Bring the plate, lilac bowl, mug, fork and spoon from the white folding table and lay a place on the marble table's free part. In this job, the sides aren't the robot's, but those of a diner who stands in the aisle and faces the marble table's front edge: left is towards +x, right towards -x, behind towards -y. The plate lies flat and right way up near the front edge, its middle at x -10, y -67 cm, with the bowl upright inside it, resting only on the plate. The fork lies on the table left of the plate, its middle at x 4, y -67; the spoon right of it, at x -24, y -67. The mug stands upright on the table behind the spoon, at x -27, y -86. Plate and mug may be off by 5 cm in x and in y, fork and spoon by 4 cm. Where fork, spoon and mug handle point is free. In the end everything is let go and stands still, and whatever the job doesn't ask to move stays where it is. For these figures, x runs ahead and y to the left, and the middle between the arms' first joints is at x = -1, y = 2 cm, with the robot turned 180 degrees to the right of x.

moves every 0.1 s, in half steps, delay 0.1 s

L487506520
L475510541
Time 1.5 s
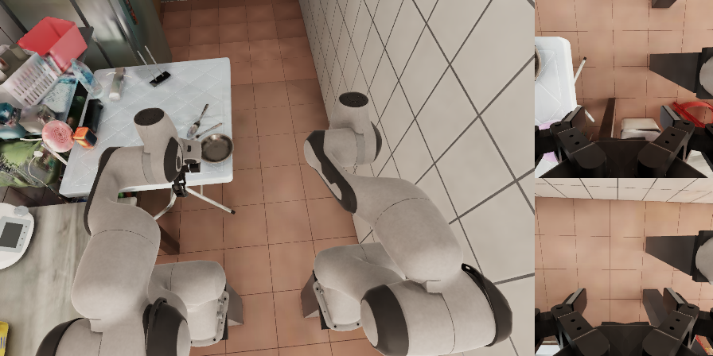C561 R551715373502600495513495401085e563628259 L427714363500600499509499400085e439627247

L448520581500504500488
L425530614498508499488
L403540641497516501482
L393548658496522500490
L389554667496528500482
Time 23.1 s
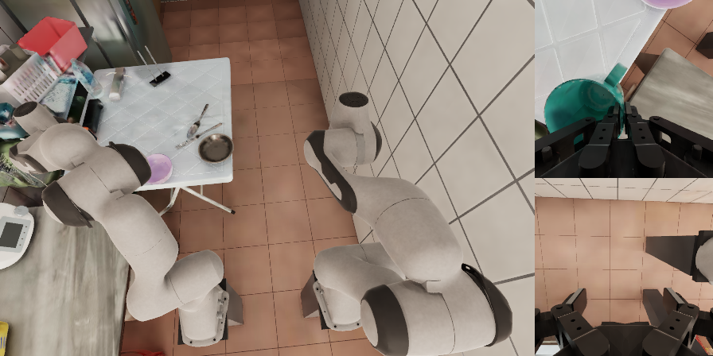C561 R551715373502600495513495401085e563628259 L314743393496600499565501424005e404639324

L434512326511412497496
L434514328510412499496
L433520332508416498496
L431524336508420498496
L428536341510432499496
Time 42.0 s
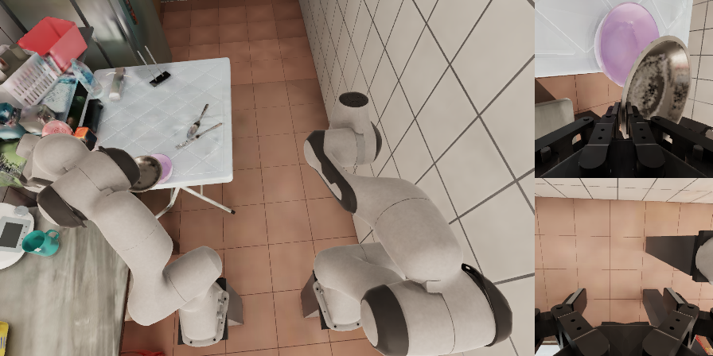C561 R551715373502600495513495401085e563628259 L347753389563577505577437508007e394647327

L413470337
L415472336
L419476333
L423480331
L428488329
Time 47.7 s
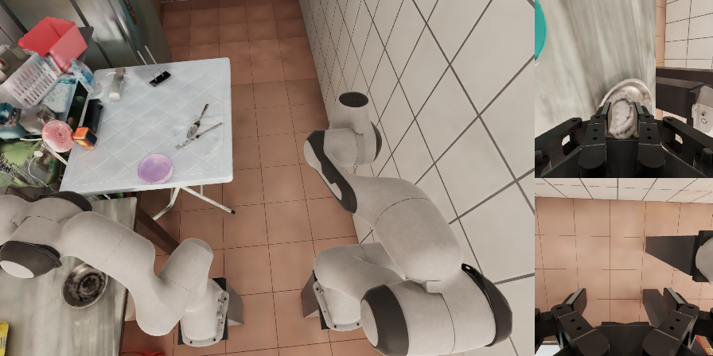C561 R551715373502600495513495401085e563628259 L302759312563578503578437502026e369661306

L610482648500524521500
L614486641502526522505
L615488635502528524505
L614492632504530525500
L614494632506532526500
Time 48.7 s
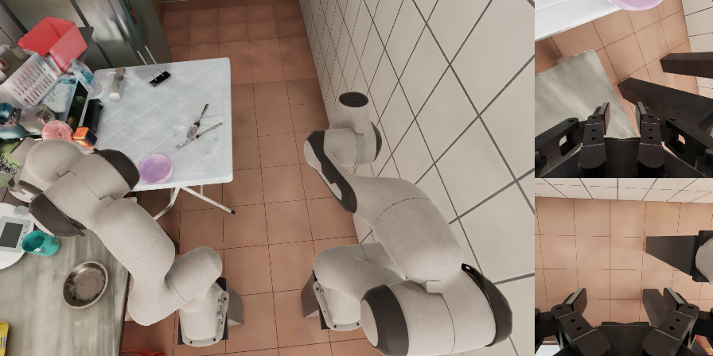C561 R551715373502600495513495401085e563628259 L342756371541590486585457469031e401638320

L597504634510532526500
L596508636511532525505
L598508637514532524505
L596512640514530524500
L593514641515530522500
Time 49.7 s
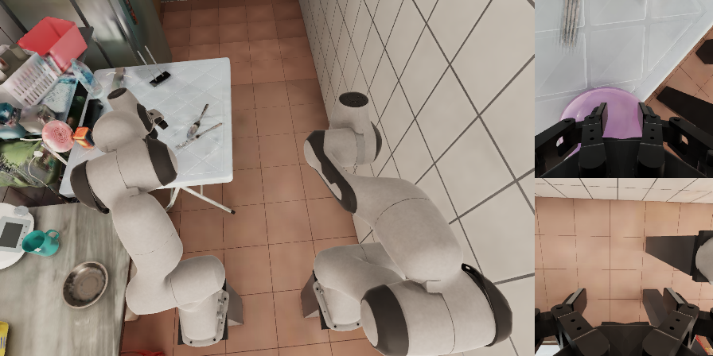C561 R551715373502600495513495401085e563628259 L385758423513599491571484431036e419640332

L583546672515524515500
L582552674514520512500
L581556676512518511500
L577562674510512510500
L575568670510510508500
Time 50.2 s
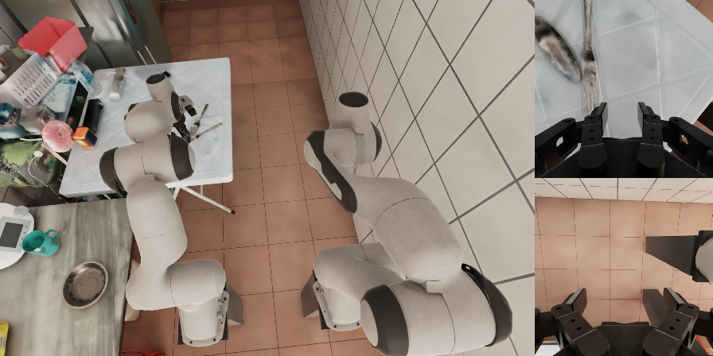C561 R551715373502600495513495401085e563628259 L404764449505600497560494420036e425651345

L559566645506506506500
L544562623
L516544587
L499528559
L487514539
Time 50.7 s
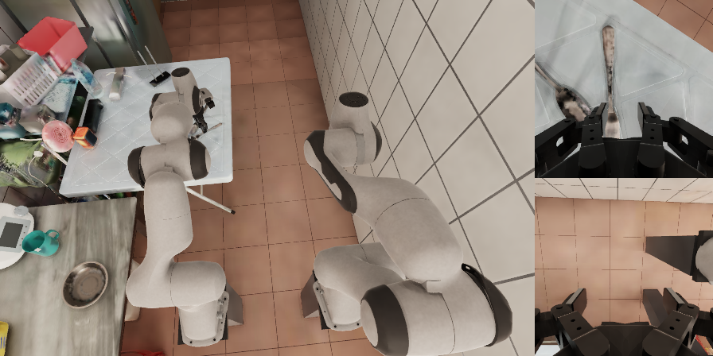C561 R551715373502600495513495401085e563628259 L417774469503600500557498418036e429670357

L485506526
L485502519
L487504516
L490506513
L495506509
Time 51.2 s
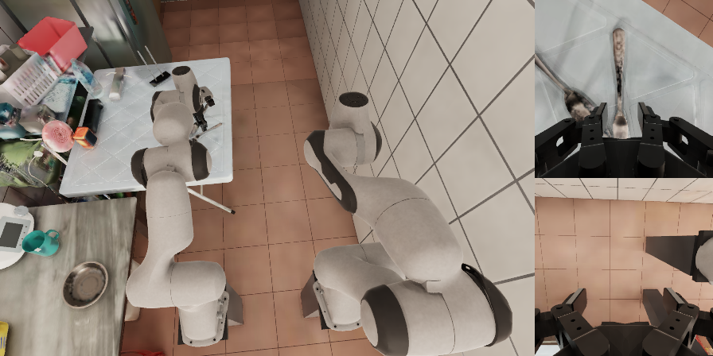C561 R551715373502600495513495401085e563628259 L415774472502600500557499418036e428674358

L502504505
L503500502
L504498500
L503496499
L501496498
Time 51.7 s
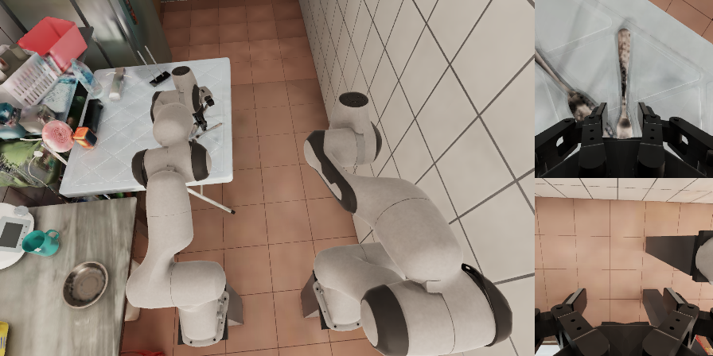C561 R551715373502600495513495401085e563628259 L415775473502600500558499418036e428676359

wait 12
L505518503
L509538509
L509552509
L508564511
L505560516
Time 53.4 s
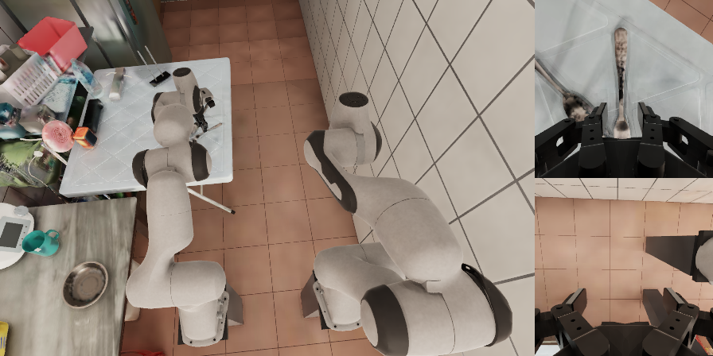C561 R551715373502600495513495401085e563628259 L416778472503600499557497418036e428678359

L502550522
L502538526
L502528526506500501500
L502524526506500501500
L502522526506500501500
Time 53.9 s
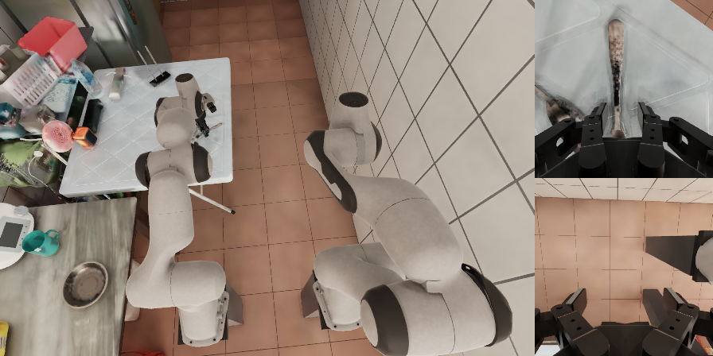C561 R551715373502600495513495401085e563628259 L416785471503600497557496418036e428682360

L501522523506500501500
L501522523506500501500
L502520522506500501490
L502522522506500501490
L502522522506500501467
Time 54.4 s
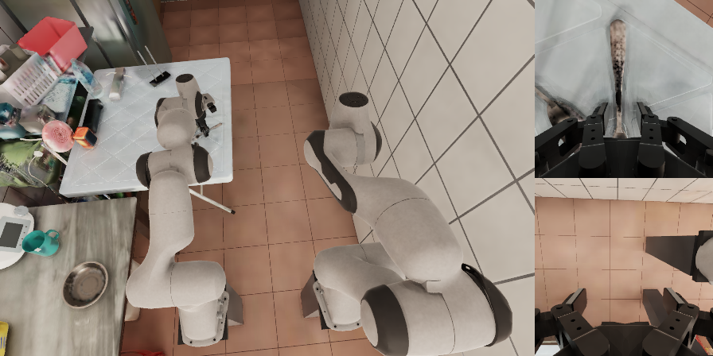C561 R551715373502600495513495401085e563628259 L416785472503600497557496418029e428683361

L504522518504500500475
L504522518504500500477
L505524516504500500487
L504524514504500500489
L504524509503500499489
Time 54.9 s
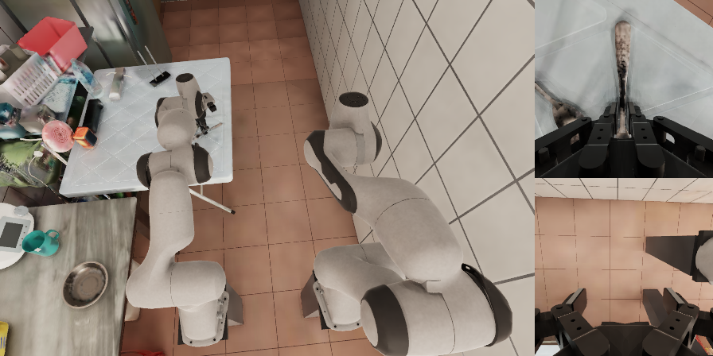C561 R551715373502600495513495401085e563628259 L416785473502600499557498418011e428684361

L503524506502500501489
L503524506
L504524505
L503524504
L503524502
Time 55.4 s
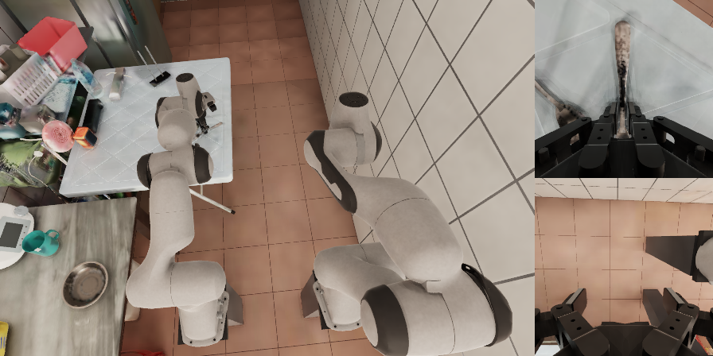C561 R551715373502600495513495401085e563628259 L416785474502600499557498418011e428684361

L503510502
L503498502
L503464502
L503430502
L504400500
L504376497
L502378492
L502392488
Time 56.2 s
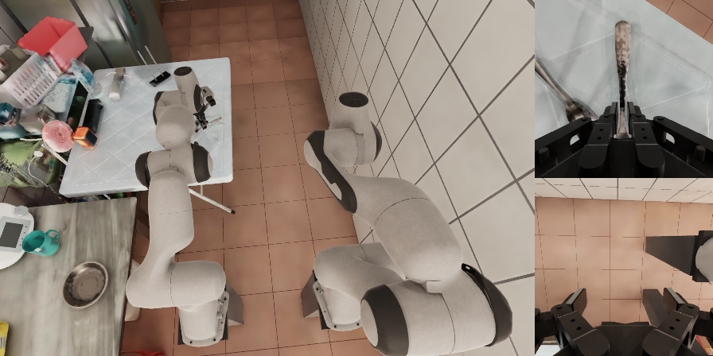C561 R551715373502600495513495401085e563628259 L416775476502600501557499418011e428681360

L502422485
L500446484
L500466484
L500474484
L500478484
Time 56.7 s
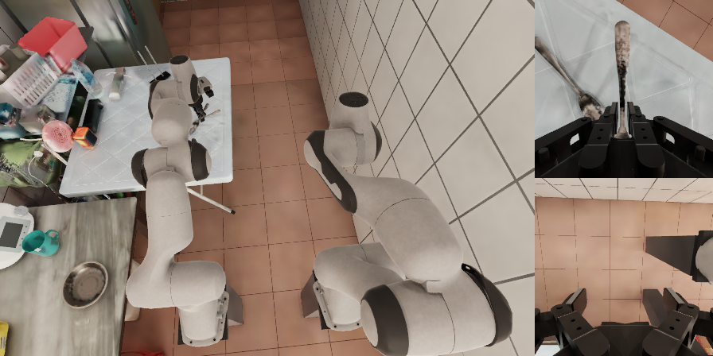C561 R551715373502600495513495401085e563628259 L416765476503600501557499418011e428675359

L500478484
L499478486
L499478486
L499478486
L501478487
L501480487
L500486488
L499494490
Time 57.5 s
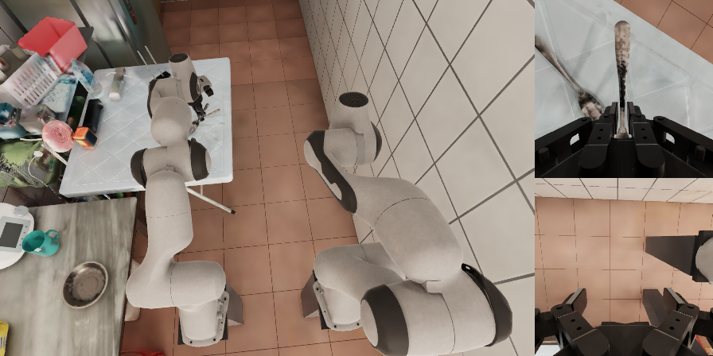C561 R551715373502600495513495401085e563628259 L416762475503600500557499418011e428674358

L499500493
L500504496
L500504500
L501504503
L500502504
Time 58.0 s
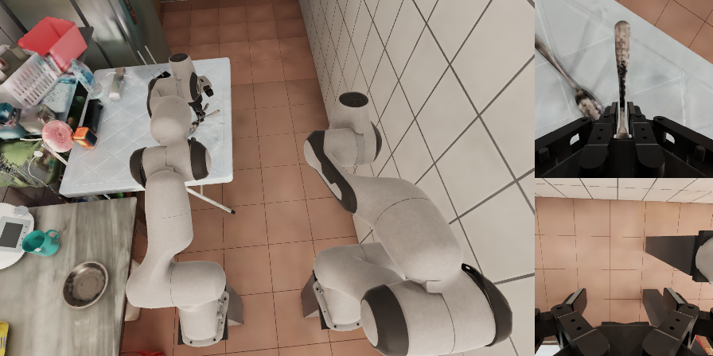C561 R551715373502600495513495401085e563628259 L416762474502600499557498418011e428672358

L499500506
L499500506
L499500506
L501500507
L501500507
L501500507
L500500504
L500500504
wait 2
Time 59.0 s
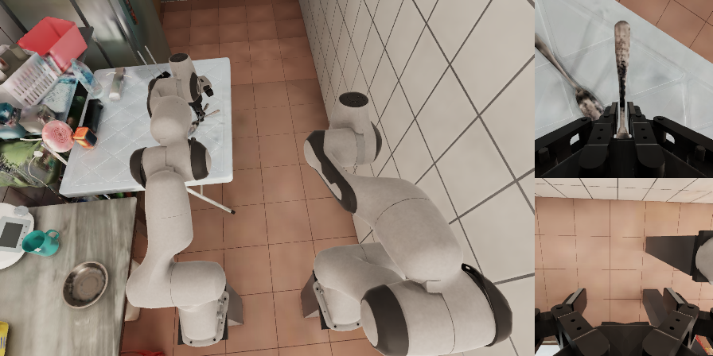C561 R551715373502600495513495401085e563628259 L416762474502600500557499418011e428671357

hold
L484484491
L469468478501498498490
L436446451501494498490
L406428422499492497490
L382424391499486497490
L372428369497482496490
L374440352498476495490
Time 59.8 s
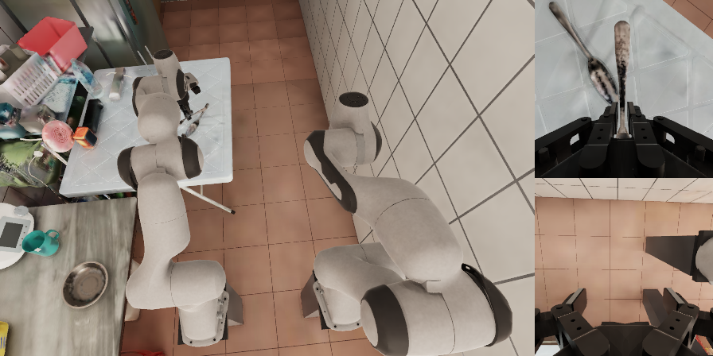C561 R551715373502600495513495401085e563628259 L401752468500600501563501423011e424662352

L382454342498470495490
L393464339499462493490
L401472337500454491490
L406476335502444492490
L409480335504438493490
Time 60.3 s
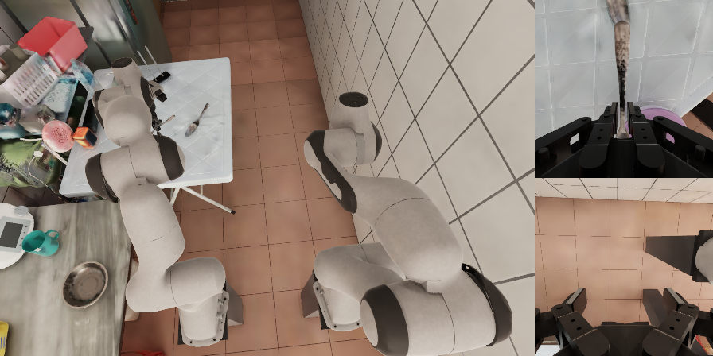C561 R551715373502600495513495401085e563628259 L373744444499600499579501439011e419645338

L414484333504432493490
L419486333504430493490
L423488334504430493490
L428490334506430494490
L433494332506428494490
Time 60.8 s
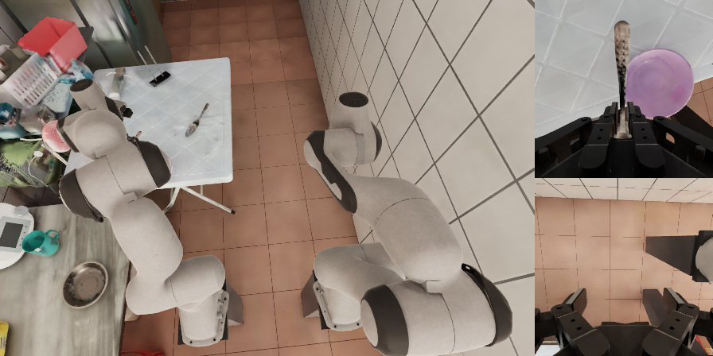C561 R551715373502600495513495401085e563628259 L351741415498600499597501477011e416635324

L438496332506428494490
L443500331505428496490
L448502331506428497490
L451504329506430497490
L454506328505430498490
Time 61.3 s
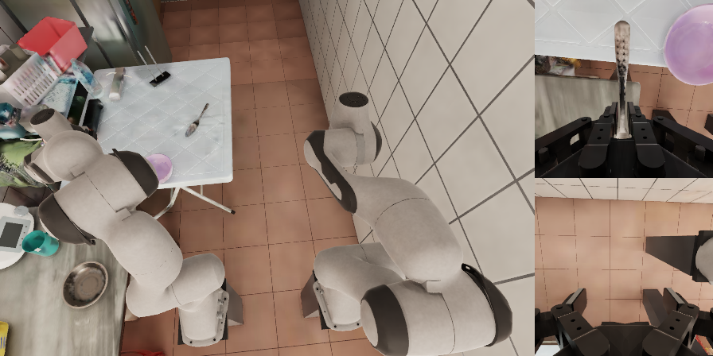C561 R551715373502600495513495401085e563628259 L334741384499600499597501523011e415628312

L459508324504430497490
L463508324503430499490
L468512324503432499490
L472514324502432501490
L479516324502432501490
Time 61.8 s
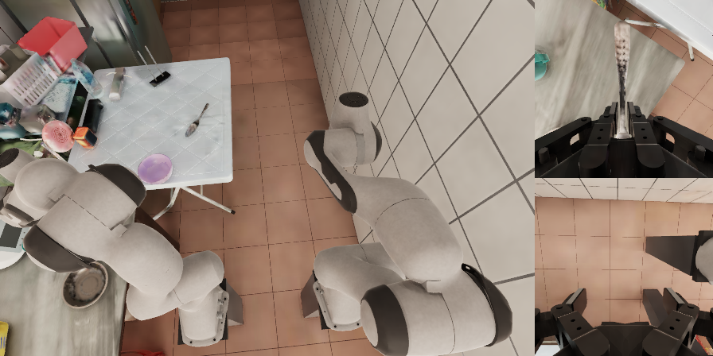C561 R551715373502600495513495401085e563628259 L322743351500600499577500564011e414625300

L482518323502430501490
L487522326504430500490
L492526326504430500490
L495530328504434500490
L500534328502436501490
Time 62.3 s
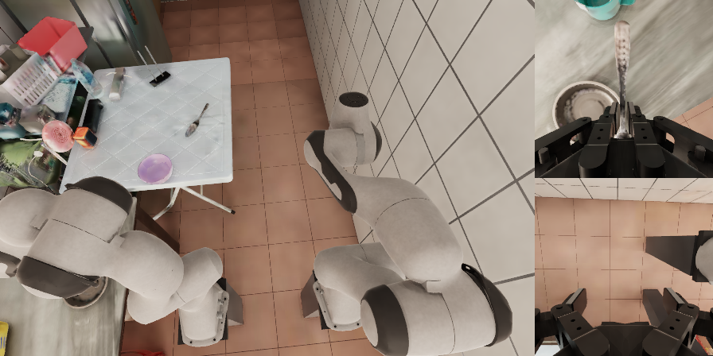C561 R551715373502600495513495401085e563628259 L316748316500600499541501591011e413623291

L502540332502442501490
L504546333502446501490
L507558336502452501490
L506570338503458499490
L507592348503468499490
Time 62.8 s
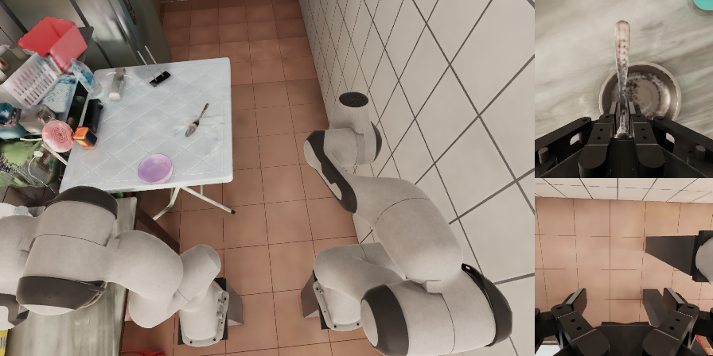C561 R551715373502600495513495401085e563628259 L315755282500600500505500600011e410624286

L505610352500476500490
L505622381497486498490
L502632410497492498490
L498620451
L490604476
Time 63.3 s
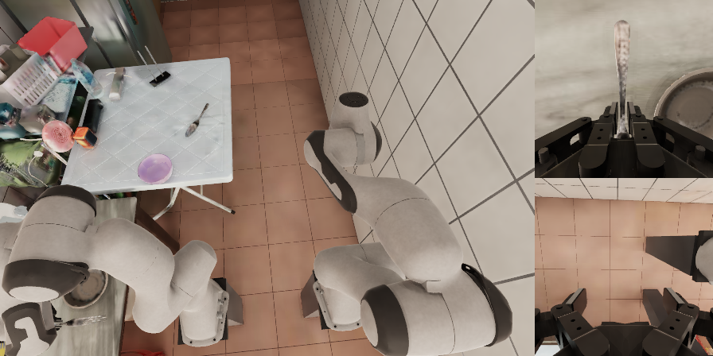C561 R551715373502600495513495401085e563628259 L318772258499600501488499599011e397630291

L486580492
L485562498
L485544498
L488534498
L490526497
